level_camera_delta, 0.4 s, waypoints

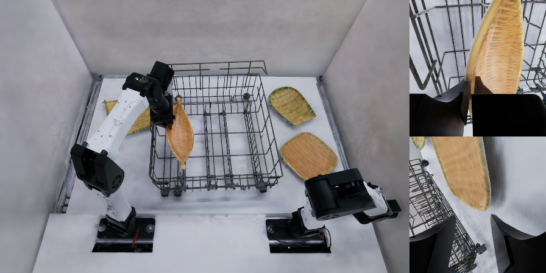R 448 884 348, -10 55 83, 12 83 -54, 46. L -124 733 504, 12 94 31, 99 -14 2, 7. Camera 952, 1 85 53, 100 -1 0

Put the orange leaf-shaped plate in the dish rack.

R493498501507501506500 L515506505503511499493
